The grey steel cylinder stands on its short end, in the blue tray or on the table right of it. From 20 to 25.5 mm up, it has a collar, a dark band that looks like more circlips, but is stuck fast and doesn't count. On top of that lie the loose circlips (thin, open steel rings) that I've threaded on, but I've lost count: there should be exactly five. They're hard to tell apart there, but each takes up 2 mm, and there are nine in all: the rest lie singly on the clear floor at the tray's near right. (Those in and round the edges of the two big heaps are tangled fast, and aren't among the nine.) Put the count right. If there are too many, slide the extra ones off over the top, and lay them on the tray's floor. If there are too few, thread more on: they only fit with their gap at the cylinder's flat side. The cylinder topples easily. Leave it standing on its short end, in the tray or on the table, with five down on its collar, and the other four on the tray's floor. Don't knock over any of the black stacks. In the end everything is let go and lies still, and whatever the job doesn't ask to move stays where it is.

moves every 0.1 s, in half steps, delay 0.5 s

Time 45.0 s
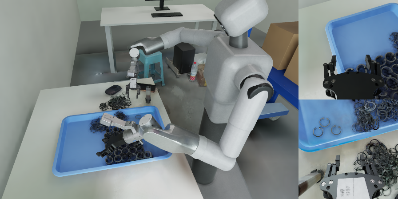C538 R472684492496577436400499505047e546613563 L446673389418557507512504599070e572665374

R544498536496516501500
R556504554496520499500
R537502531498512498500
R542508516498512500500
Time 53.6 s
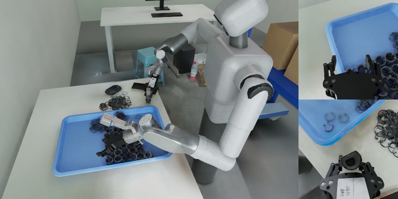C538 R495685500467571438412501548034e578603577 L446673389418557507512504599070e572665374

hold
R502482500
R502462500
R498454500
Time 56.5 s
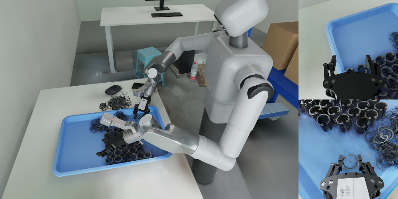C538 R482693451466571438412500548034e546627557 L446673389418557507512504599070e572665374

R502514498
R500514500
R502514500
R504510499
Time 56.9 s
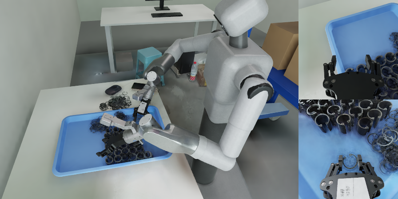C538 R481696449466571438412500547034e545630555 L446673389418557507512504599070e572665374

R504506497
R502504498
R502504500
hold
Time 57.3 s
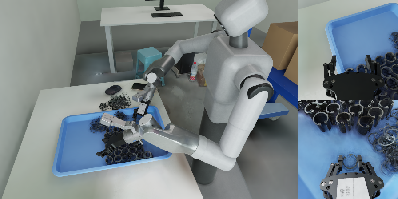C538 R481698449466571438412500548034e546631554 L446673389418557507512504599070e572665374

R502502500
hold
hold
hold
R500502500500500500514
R500500500500500500508
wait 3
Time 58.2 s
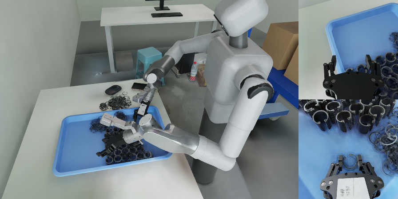C538 R481699449466571438412500548034e546632554 L446673389418557507512504599070e572665374

hold
R500490500
R500482500
R515464522
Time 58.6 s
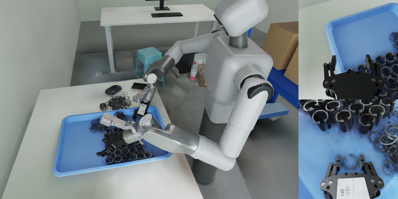C538 R481699449466571438412500548043e546632554 L446673389418557507512504599070e572665374

R533452544
R540460557
R542472557
R535484544
R535486544
R537484543
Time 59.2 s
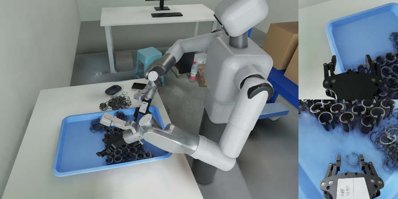C538 R483696449467571437412500547043e547630556 L446673389418557507512504599070e572665374

R534488546
R518492527
R515494522
R517492521
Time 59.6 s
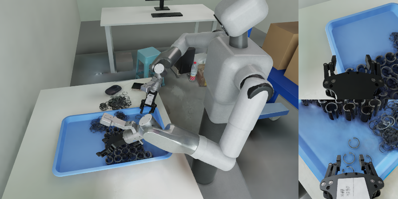C538 R492689461466571438412500547043e557623566 L446673389418557507512504599070e572665374

R515494524
R512494520
R511496514
R509496513
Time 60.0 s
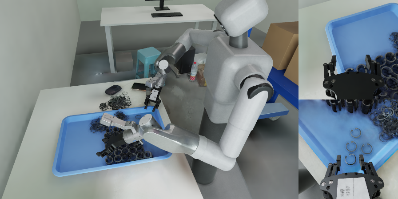C538 R498687467467571438412500547043e564617571 L446673389418557507512504599070e572665374

R509496513
R509496513
R509498513
R508498509
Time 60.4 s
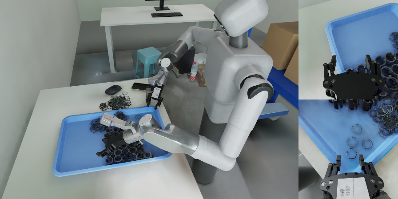C538 R501686471466571438412500547043e567614573 L446673389418557507512504599070e572665374

R503500505
hold
hold
hold
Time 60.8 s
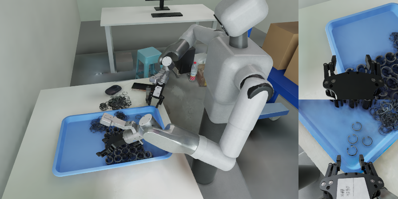C538 R503685473466571438412500547043e570612574 L446673389418557507512504599070e572665374

hold
hold
hold
hold
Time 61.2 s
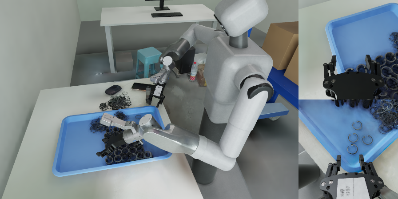C538 R503684474466571438412500547043e571612575 L446673389418557507512504599070e572665374

hold
hold
hold
hold
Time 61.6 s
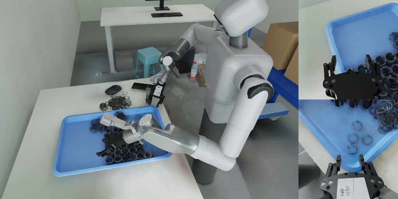C538 R503684474466571438412500547043e571611575 L446673389418557507512504599070e572665374

hold
hold
hold
hold
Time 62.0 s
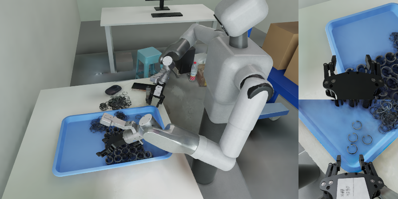C538 R503684474466571438412500547043e571611575 L446673389418557507512504599070e572665374

done
